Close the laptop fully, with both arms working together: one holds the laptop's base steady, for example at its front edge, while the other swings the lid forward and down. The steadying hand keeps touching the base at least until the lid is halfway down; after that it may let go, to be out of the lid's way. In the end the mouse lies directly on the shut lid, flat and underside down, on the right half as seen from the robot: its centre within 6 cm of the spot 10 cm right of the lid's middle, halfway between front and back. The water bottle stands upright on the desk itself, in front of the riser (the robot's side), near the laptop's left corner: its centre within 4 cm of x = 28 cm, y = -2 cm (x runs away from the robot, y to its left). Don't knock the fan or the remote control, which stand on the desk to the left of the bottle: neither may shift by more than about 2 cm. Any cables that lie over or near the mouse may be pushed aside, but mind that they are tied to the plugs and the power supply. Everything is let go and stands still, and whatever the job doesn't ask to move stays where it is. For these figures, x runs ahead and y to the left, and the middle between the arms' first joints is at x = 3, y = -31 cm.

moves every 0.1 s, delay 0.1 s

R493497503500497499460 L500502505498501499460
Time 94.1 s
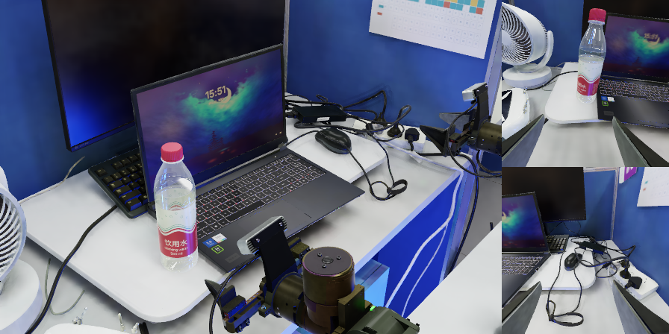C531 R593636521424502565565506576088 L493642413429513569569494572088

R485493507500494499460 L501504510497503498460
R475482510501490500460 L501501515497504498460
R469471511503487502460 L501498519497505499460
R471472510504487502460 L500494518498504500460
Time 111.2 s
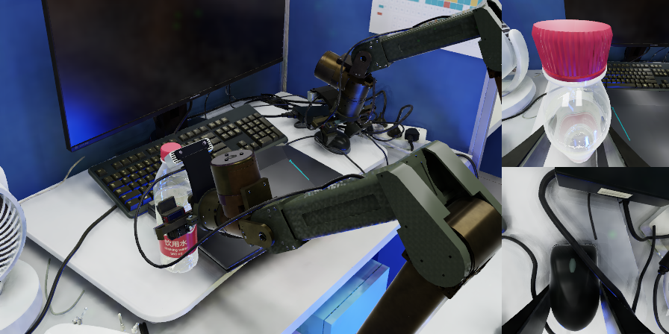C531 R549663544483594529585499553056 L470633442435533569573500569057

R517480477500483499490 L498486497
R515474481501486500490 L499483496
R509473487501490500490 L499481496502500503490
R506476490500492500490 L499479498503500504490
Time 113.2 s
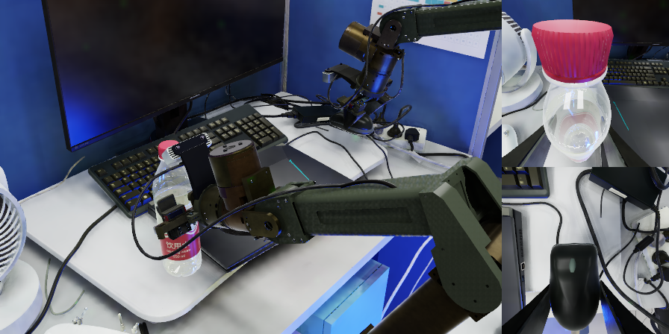C531 R556645535477595523571500571056 L471628436435536567572500569057

L499488503503501503490
L500494501
L500498500
hold
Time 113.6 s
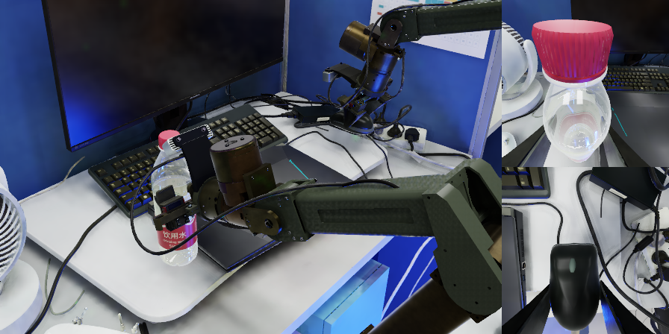C531 R556645535477594523570500571056 L470625437435533569573500569057

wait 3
R494500494 L506500491
R489501488 L512500482
R481502480 L519504475
R479504477 L524509473497500498490
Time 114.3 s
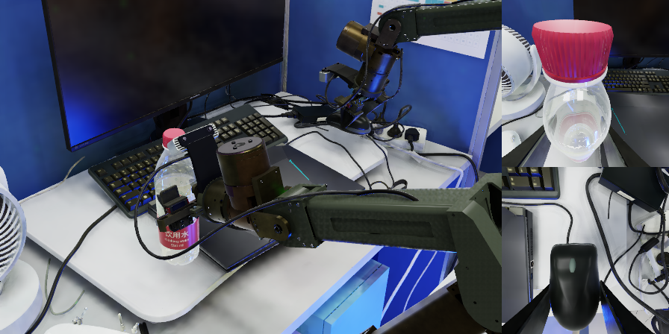C531 R552644530476594523569500572056 L474622431434529569572500569057

R481504479 L523510476497501497490
R481504479 L525510480497501497490
R479504478 L530510481498500497490
R478504475 L530510482498500497490
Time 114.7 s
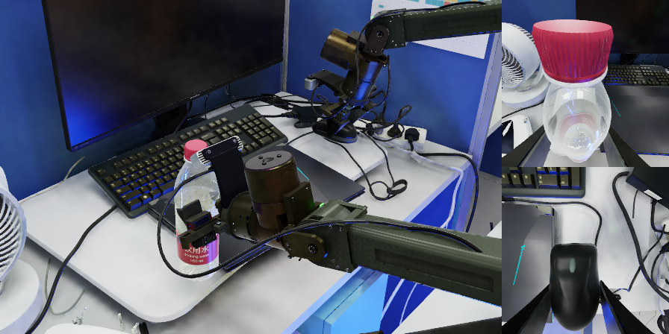C531 R543645520476594523569500573056 L484622423434529569573501569057

R478504476 L524519485497499497490
R477503476 L519527487497499497490
R478504477 L516530488497498496490
R479504476 L508533493497499496490
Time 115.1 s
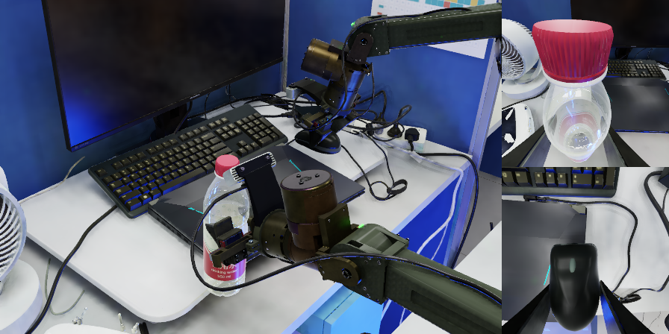C531 R533645510476594522569500573056 L493627418435529570573501568057

R478504476501502499490 L501537497498499497490
R481504479502502499490 L499534499
R487512486502502498490 L500527500
R492519492502503498490 L499522501
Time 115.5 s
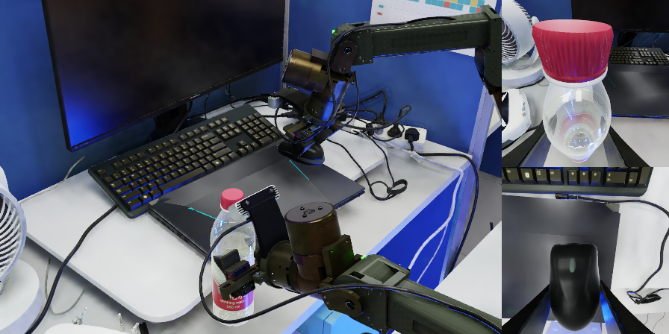C531 R525647500476594523569500573056 L493640417435532569573501568057

R496523498501503499490 L499520501
R497523501 L500519500
R498520503 L500514500
R499516503 L500513500
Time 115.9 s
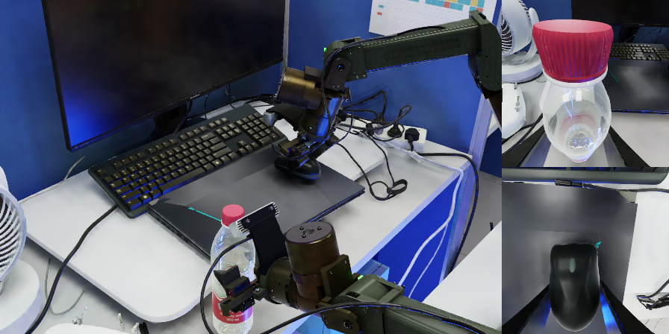C531 R524654499477595523569499572056 L493645417435532569573501568057

R500510503 L500509500
R500506503 L500506500
R501506502501501499523 L500504500499499499532
R502506502501501499523 L500505500499499499532
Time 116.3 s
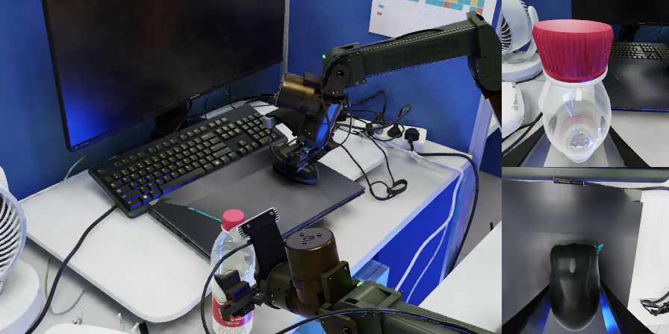C531 R524655500476594524570500572059 L493646417435530569573501568062

R502505502501501499519 L499506498499499499526
R501504502 L502520496495499494507
R501503502 L503521497494500494500
R501503501 L502515498496500496500
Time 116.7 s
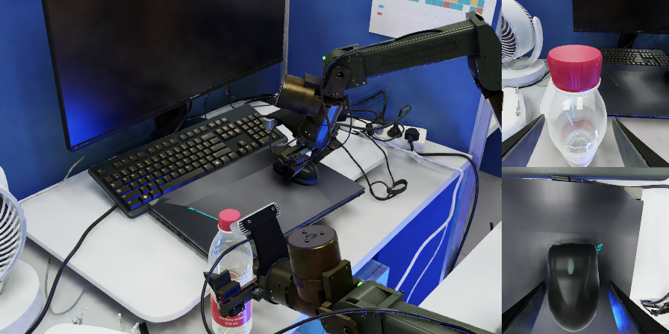C531 R524656500477594524570499571078 L493645417434530569572500569087

R500502501 L501508499498500498500
R502494499 L505496495
R504486497 L509486491
R507474493 L512477488
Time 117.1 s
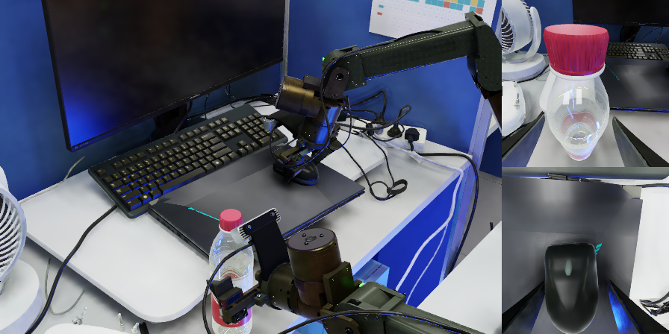C531 R525655500478594525570498571078 L495643416434530569572500569087

R508465491 L512475486
R510462490 L513468485
R512463491 L515463484
R511470492 L512468486
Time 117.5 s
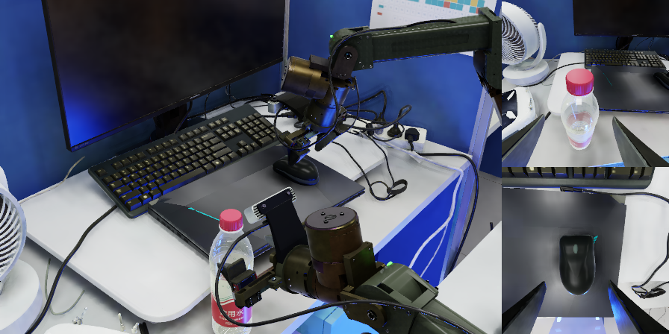C531 R527642496477594525570499571078 L500630411435530569573500568087

R509476494 L509477489
R507487496 L505490493
R505493498 L501497497
R503496499
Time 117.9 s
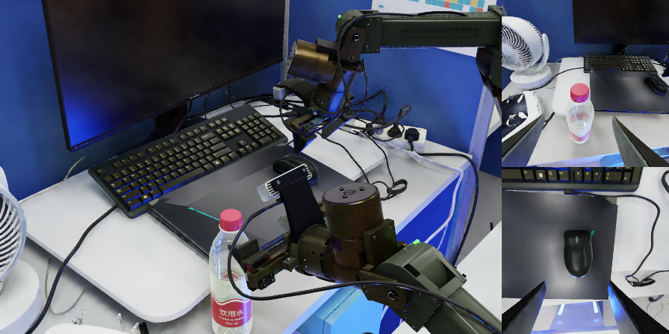C531 R529637495477594525570498571078 L502624408435531569573500568087

R502496499
R501496500
R501496500
R501497499
R501498500
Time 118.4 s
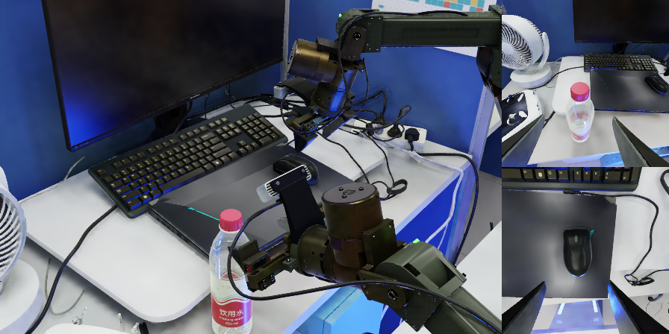C531 R529636495477594525570498571078 L502624408435531569573500569087

hold
hold
hold
hold
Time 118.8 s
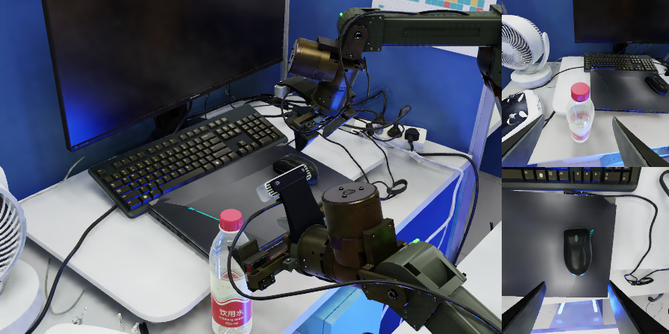C531 R529636495477594525570498571078 L502624408435531569573500569087

hold
hold
hold
hold
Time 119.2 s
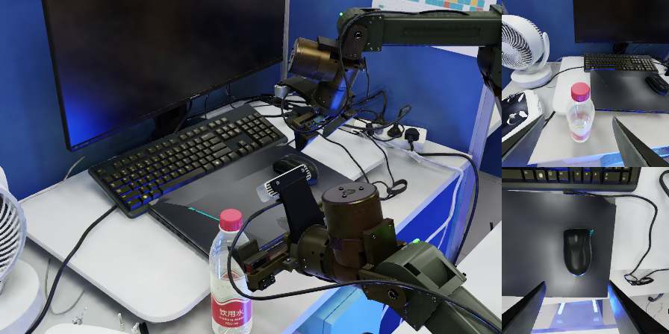C531 R529636495477594525570498571078 L502624408435531569573500569087

hold
hold
hold
hold
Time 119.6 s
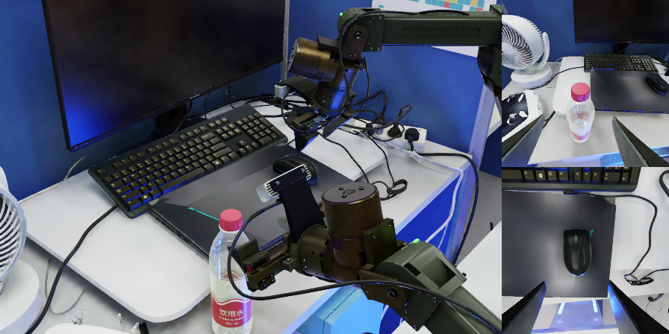C531 R529636495477594525570498571078 L502624408435531569573500569087

done
